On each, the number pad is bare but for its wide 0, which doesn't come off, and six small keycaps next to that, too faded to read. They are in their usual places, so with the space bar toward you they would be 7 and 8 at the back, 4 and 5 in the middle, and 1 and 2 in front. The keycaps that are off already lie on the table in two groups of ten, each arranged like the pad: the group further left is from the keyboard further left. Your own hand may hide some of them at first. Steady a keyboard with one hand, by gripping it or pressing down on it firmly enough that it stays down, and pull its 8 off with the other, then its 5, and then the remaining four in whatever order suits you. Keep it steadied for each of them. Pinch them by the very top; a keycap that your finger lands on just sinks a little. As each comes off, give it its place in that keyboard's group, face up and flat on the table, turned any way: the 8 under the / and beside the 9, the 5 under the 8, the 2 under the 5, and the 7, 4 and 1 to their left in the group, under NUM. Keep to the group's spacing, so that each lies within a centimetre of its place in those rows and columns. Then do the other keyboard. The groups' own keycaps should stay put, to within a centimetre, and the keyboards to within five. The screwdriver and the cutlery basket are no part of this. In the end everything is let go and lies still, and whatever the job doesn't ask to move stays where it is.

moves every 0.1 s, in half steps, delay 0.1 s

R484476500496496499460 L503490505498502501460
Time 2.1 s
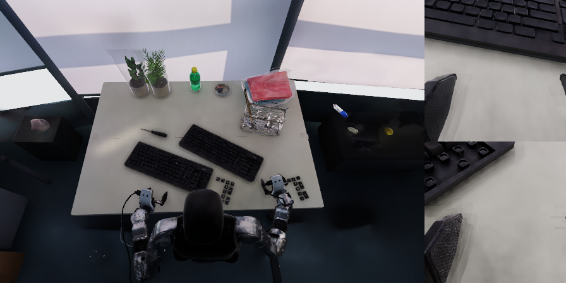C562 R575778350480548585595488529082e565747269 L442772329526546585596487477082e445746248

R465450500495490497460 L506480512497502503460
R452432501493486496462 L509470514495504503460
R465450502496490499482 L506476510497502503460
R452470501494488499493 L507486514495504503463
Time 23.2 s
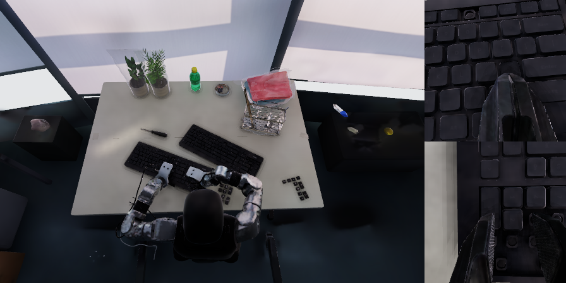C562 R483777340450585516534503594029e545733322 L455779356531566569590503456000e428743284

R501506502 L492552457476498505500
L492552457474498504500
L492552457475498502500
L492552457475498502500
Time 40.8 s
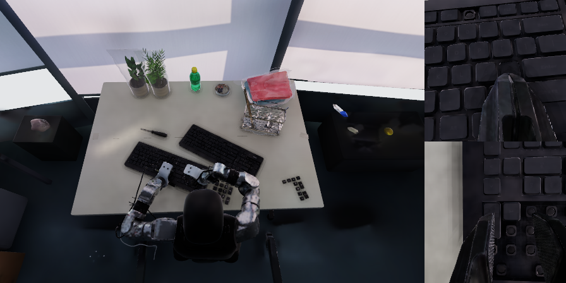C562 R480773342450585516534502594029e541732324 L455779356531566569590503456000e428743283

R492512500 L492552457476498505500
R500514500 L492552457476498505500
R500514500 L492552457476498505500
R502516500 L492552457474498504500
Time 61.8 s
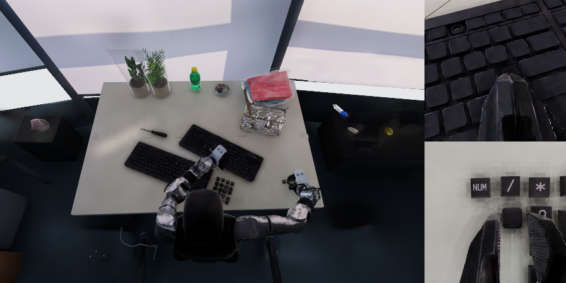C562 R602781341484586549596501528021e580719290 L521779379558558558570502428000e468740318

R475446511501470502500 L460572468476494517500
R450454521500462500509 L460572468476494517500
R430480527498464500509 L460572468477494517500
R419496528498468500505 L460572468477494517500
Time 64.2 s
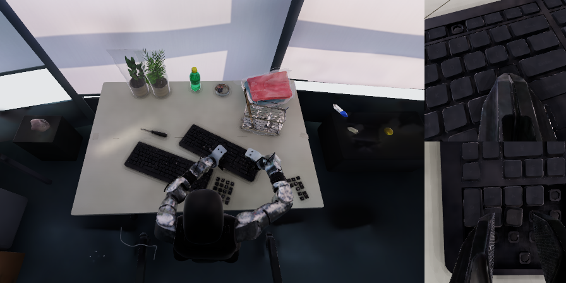C562 R549775363453585523547503588029e571722309 L521779379558558558570502428000e468740318

R493510504 L460572468478494515500
R493512503 L460572468477494517500
R493512503 L460572468477494517500
R495512503 L460572468476494517500
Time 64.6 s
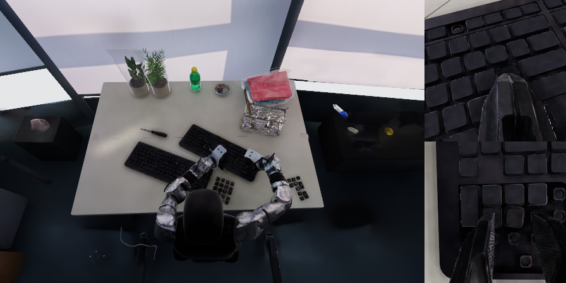C562 R549777363453585522547503588029e570723309 L521779379558558558570502428000e468740318

R495508503 L460572468476494517500
R493506503 L460572468476494517500
R493502503e496512501 L460572468476494517500
R493502503 L460572468476494517500
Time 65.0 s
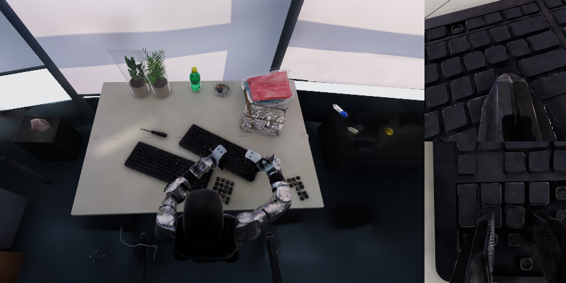C562 R549778363452585523546502589029e570724309 L521779379558558558570502428000e468740318

R493502504 L460572468477494517500
R495502503 L460572468478494515500
R495502503 L460572468476494515500
R493502503 L460572468476494517500
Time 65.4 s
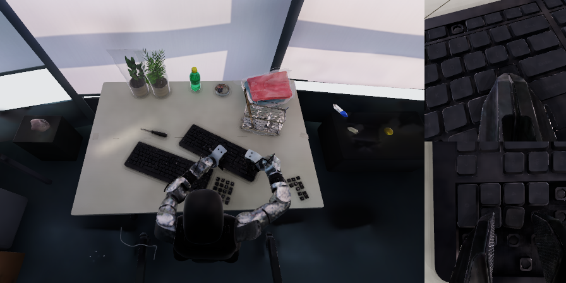C562 R549779363452585523546502589029e570725309 L521779379558558558570502428000e468740318

R495502503 L460572468476494517500
R493502503 L460572468476494517500
R493502503 L460572468477494517500
R493502503 L460572468477494517500
R493502503500498500471 L460572468476494517500
R493502503500498500471 L460572468476494517500
R498492501500498500485 L460572468476494517500
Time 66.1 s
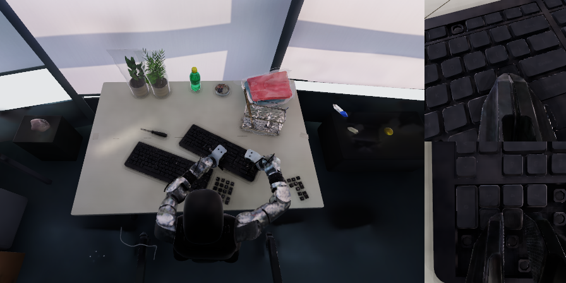C562 R549778364452585523546502589015e570725309 L521779379558558558570502428000e468740318

R497480503500498500487 L460572468478494515500
R499468504500500500487 L460572468478494515500
R501460502502500500487 L460572468478494515500
R527462488502512500490 L460572468476494517500
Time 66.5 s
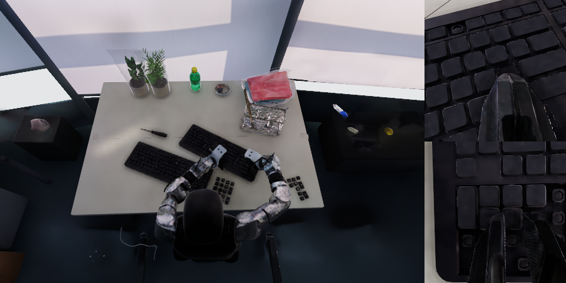C562 R549777364454586522547502588014e570724309 L521779379558558558570502428000e468741318

R545474476501524502490 L460572468476494517500
R534482477503522505490 L460572468476494517500
R536484480505522505490 L460572468476494517500
R545486476505524505490 L460572468476494517500
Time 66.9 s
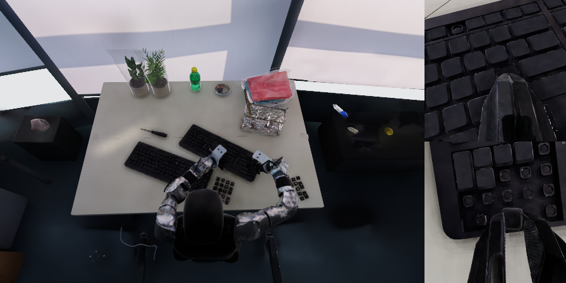C562 R558774359458587527558502581014e575720303 L521779379558558558570502428000e468741318

R556488472505526505490 L460572468476494517500
R553486475505526505490 L460572468476494517500
R555484476507526504490 L460572468476494517500
R557484476507526504490 L460572468476494517500
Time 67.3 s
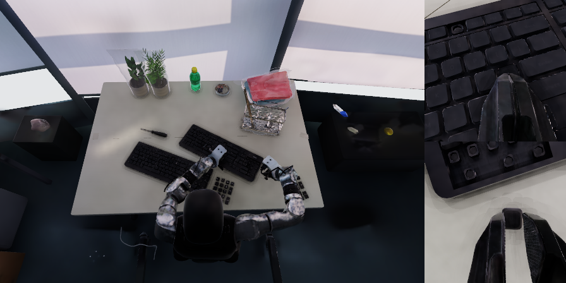C562 R570774352464587534571503570014e579717295 L521779379558558558570502428000e468740318

R557486476507526504490 L460572468477494517500
R559484477507526504490 L460572468477494517500
R563486476508528502490 L460572468478494515500
R565486476508528502490 L461572466476494515500
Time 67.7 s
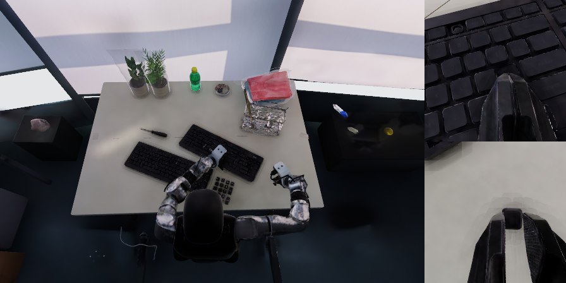C562 R581774345470587539582503557014e580713289 L521779379558558557569502428000e468740318

R567486477508528502490 L463572467476494515500
R569486477506528501490 L460572468476494517500
R570488473506530501490 L460572468476494517500
R573488470506530501490 L460572468476494517500
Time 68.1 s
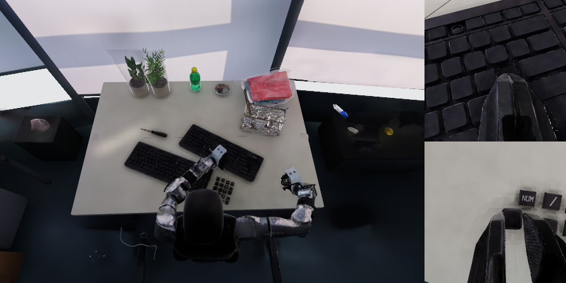C562 R593774339477586545591502542014e581711286 L521779379558558558570502428000e468741318

R573488470504528499490 L460572468476494517500
R553514484504518499490 L460572468476494517500
R533544489504508501490e500558498 L460572468476494517500
R519550490 L460572468476494517500
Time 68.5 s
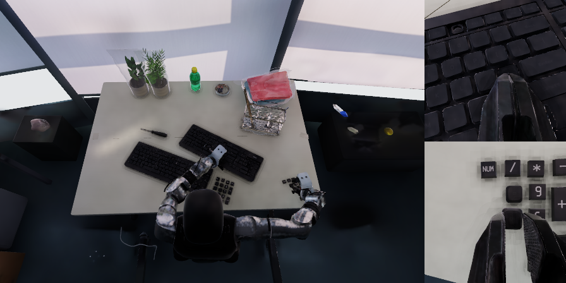C562 R602775335482585550596503528014e581713284 L521779379558558558570502428000e468740318

R519536488497500493490 L460572468476494515500
R514512495499500494490 L460572468476494515500
R507506496 L460572468476494515500
R503502495 L460572468478494515500
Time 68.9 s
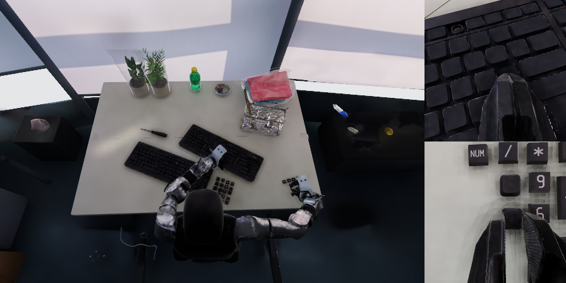C562 R604781335483585551596502528014e580720285 L521779379558558558570502428000e468740318

R503502495 L460572468476494515500
R499498498 L460572468476494517500
R494492501 L460572468476494517500
R492494500498500500514 L460572468476494517500
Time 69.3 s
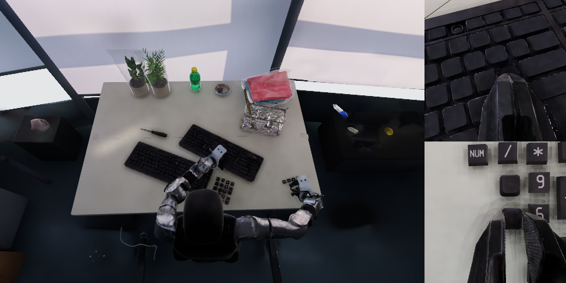C562 R604781335484585550596502528014e580719285 L521779379558558558569502428000e468740318

R494494501500500502506 L460572468477494517500
R499494504 L460572468477494517500
R502494500 L460572468476494517500
R504494501 L460572468476494517500
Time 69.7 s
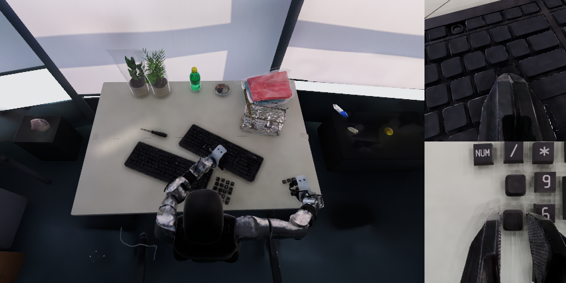C562 R603781335484585549596502528020e581718284 L521779379558558558569502428000e468740318

R504496499 L460572468476494517500
R501496502 L460572468478494515500
R490470508 L460572468478494515500
R476444513 L460572468476494515500
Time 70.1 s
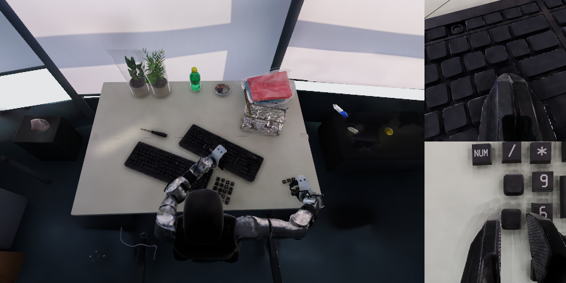C562 R603780334484586549596502528020e581717284 L521779379558558558570502428000e468740318

R447454523501490502510 L460572468476494517500
R422480535503478505510 L460572468476494517500
R420496537503472505505 L460572468476494517500
R424498534500470500500 L460572468476494517500
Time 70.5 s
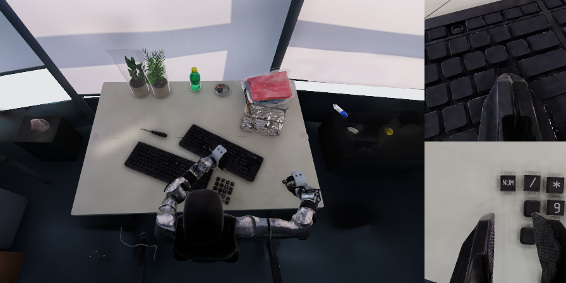C562 R595773338480585549594502535029e581710284 L521779379558558558570502428000e468741318

R425502530498470500500 L460572468476494517500
R426508526496472499500 L460572468476494517500
R427510524496472499500 L460572468476494517500
R426508526497470497500 L460572468476494517500
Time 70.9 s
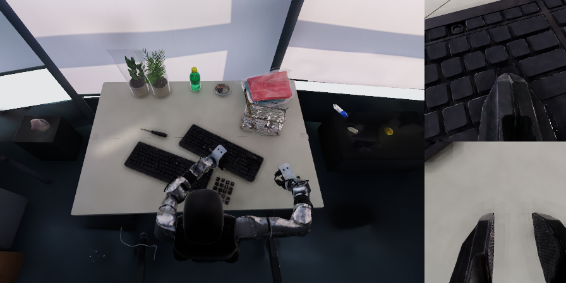C562 R582772345471584546586502551029e581711286 L521779379558558557569502428000e468740318

R429506524497470497500 L460572468477494517500
R429508524497470497500 L460572468478494515500
R429508524497468497500 L460572468478494515500
R431506525497470497500 L462572469476494515500
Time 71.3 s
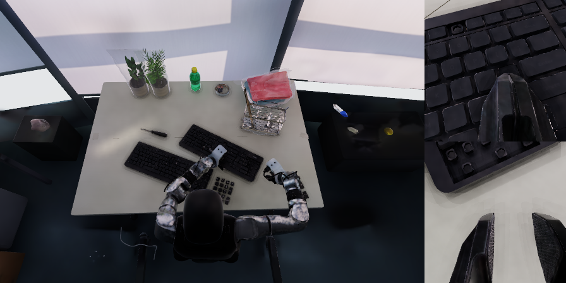C562 R569772351464584540576502565029e580715291 L521779379558558558570502428000e468740318

R431506525497470497500 L460572468476494517500
R428506528499470498500 L460572468476494517500
R430506527499470498500 L460572468476494517500
R441506523499470498500 L460572468476494517500
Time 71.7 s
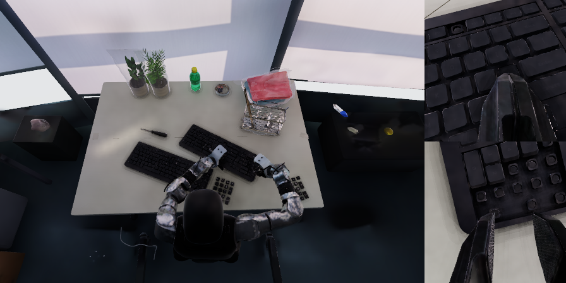C562 R556772356457584532563502578029e577720298 L521779379558558557569502428000e468740318

R452508520499474496500 L460572468476494517500
R461508518501476496500 L460572468477494517500
R468506515500480498500 L460572468477494517500
R477502511502486499500 L460572468477494517500
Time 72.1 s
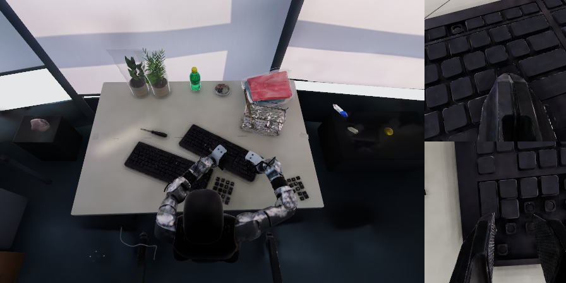C562 R548774359454585525551503586029e574723304 L521779379558558557569502428000e468740318

R488508507502492499500 L463572467476494517500
R493510504502494499500 L460572468476494517500
R493512504 L460572468476494517500
R493512503 L461572466476494515500
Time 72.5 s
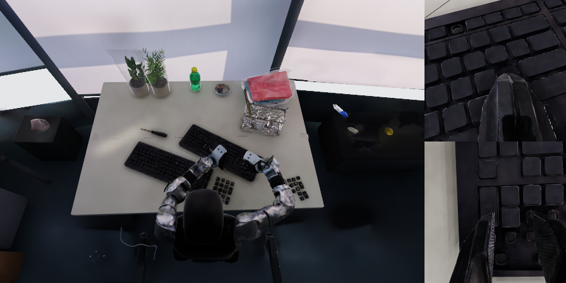C562 R547776360453585523548503588029e573724306 L521779379558558557569502428000e468740318

R493512503 L460572468478494515500
R495512503 L460572468478494515500
R495508503 L460572468476494517500
R493504504 L460572468476494517500
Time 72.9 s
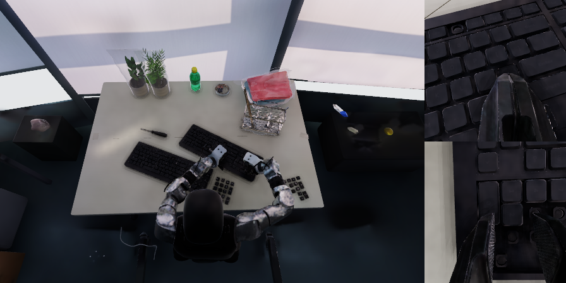C562 R547778359453585522547503588029e572725306 L521779379558558558570502428000e468741318

R493502504 L460572468476494517500
R491500504 L460572468476494517500
R491500502 L460572468476494517500
R491498502 L460572468476494517500
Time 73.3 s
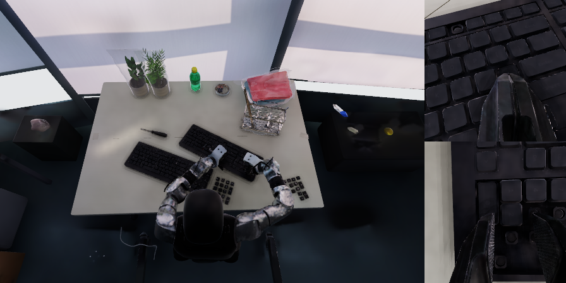C562 R547779359453585523547503588029e572725306 L521779379558558558569502428000e468740318

R491498502 L460572468477494517500
R493498503 L460572468477494517500
R496498501 L460572468478494515500
L460572468476494515500
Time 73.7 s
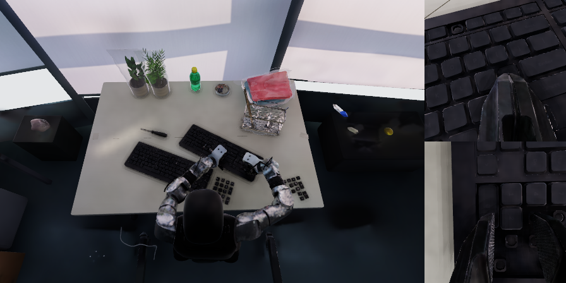C562 R547779360453585523547502588029e572726306 L521779379558558558569502428000e468740318

L463572467476494515500
L460572468476494517500
L460572468476494517500
R500500500500500502471 L460572468476494517500
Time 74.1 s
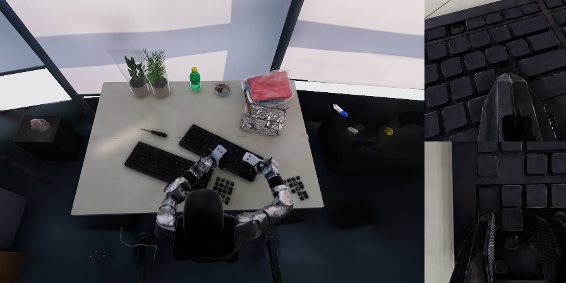C562 R546779360453585523546502589029e572726306 L521779379558558558570502428000e468741318

R500500500500500502471 L460572468476494517500
R499490504500500500485 L460572468476494517500
R499478506500502500486 L460572468476494517500
R499468504500502500486 L460572468476494517500
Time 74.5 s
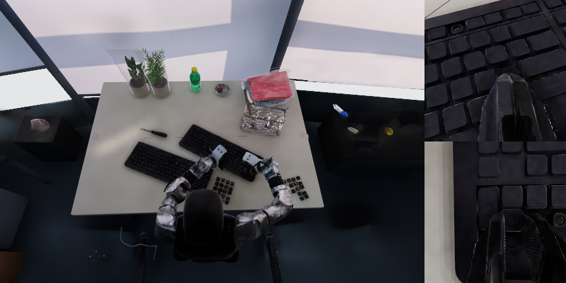C562 R546778360453585522546502589015e572725306 L521779379558558558569502428000e468740318

R501458502502500500486 L460572468476494515500
R525458489502510500490 L460572468478494515500
R543466475501518502490 L460572468478494515500
R559474467501526502490 L460572468476494517500
